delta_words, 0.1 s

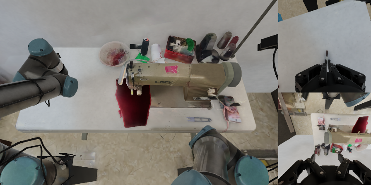R 440 446 375, -3 89 45, -100 -2 -1, 88. L -363 827 432, 1 100 0, -95 1 30, 7. Camera 853, 1 90 43, 100 -1 0

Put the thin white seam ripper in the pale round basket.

L right 7 up 46 away 6 close 7
